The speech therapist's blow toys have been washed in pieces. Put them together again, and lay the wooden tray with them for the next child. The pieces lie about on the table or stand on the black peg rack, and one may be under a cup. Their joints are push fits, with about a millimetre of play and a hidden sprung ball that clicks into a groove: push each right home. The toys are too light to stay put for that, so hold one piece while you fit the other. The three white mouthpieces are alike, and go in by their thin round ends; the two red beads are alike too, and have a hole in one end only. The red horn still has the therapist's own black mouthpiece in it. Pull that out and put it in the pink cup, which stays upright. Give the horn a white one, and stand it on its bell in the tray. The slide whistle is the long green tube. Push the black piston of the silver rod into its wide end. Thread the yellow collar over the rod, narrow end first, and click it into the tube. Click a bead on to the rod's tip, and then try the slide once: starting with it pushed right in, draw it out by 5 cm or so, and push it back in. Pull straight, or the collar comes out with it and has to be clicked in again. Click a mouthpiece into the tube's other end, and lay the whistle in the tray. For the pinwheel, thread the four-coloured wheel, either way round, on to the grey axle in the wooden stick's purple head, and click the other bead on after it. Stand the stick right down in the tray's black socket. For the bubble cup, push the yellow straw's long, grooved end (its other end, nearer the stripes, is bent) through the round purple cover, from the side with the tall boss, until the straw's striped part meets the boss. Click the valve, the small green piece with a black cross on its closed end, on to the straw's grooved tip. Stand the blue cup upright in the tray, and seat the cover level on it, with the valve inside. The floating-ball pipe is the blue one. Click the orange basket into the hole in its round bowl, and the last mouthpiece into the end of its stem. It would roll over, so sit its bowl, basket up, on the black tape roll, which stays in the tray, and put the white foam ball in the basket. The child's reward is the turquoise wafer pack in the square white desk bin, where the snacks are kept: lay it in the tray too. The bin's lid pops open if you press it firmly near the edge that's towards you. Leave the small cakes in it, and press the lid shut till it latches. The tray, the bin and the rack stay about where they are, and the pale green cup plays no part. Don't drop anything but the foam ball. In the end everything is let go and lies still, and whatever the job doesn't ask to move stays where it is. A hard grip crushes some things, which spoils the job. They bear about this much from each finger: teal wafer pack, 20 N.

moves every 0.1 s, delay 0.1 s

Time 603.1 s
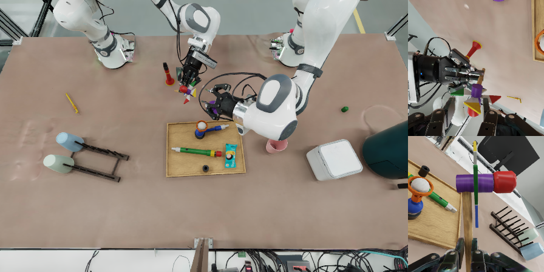C570 R474688372460545420426433500011e410581442 L500666353434546560467555423039e603588406

R518502492495503483490 L493505497
R518502492495503485490 L493505497
R518502492496503486490 L493505497
R518503492496503487490 L493505497
R514504494498502491490 L493505497
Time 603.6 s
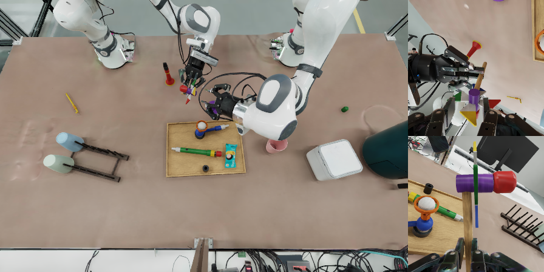C570 R479688370466546418415448507011e410581441 L500666353434546560468555423039e603588406

R514505494498502491490 L493504497
R514505495498502491490 L494503498
R515504494498502490490 L496501498
R515504494497502490490 L497499497
R513503495498501492490 L498498497
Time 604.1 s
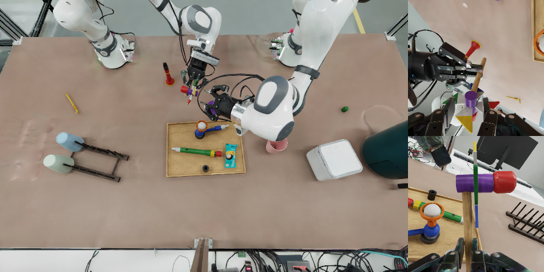C570 R482688368468546417410457510011e411582441 L499667353434545560468555423039e602589406

R510503496499501495490 L498498497
R508503497500500496490 L499498498
R507502498500500497490 L499499498
R507502498 L499499498
R506502498
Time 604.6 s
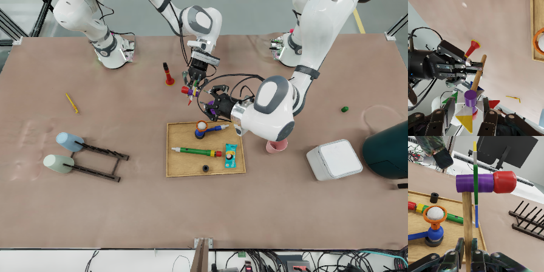C570 R483689368470546417409460511011e412582440 L498667353434545560468555423039e602589405

R506502498
R506502498
R506502498
R506502498
R506502498
R504502499
R503501500
hold
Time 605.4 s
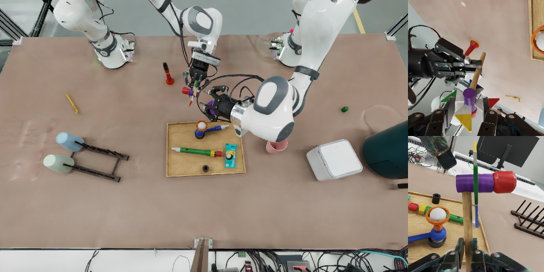C570 R485689367471547417408462511011e412582441 L498667352434545559468554422039e602589405

hold
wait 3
L496503507502501499500
L492507511503502499500
L492507511503502499500
L491509511503502499500
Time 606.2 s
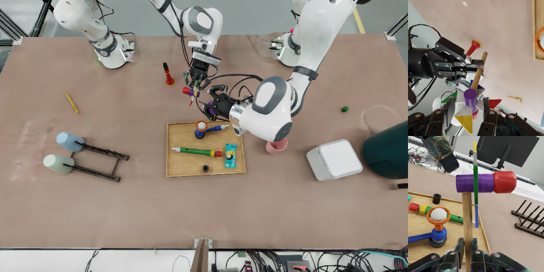C570 R485689367471547417408462511011e412582441 L497668354435545561467555424039e601590405

L491507509
L492506507
L494503504
L495503503
L494503503
